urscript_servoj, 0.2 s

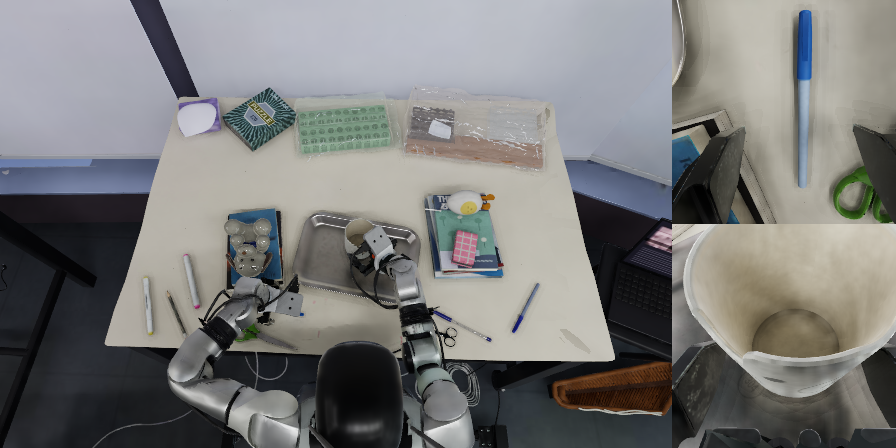R joints -52 0 -4 32 -13 38 34, 427 -16 37, 65 53 -54, 62 -78 -3, 80. L joints -51 75 -52 -12 0 23 -69, 270 196 35, 11 -15 -98, -98 17 -13, 67. Camera -29 23 1052, 45 3 -89, 2 -100 -2
servoj([-0.9095, 0.0049, -0.0650, 0.5587, -0.2303, 0.6546, 0.6002]) # right
rq_move(1) # right
servoj([-0.8917, 1.3051, -0.9008, -0.2101, -0.0034, 0.4097, -1.2113]) # left
rq_move(44) # left

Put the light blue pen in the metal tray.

servoj([-0.7790, -0.0479, -0.0306, 0.1554, -0.2515, 0.8804, 0.6762]) # right
rq_move(0) # right
servoj([-0.8919, 1.3037, -0.9008, -0.2074, -0.0033, 0.4082, -1.2114]) # left
rq_move(69) # left
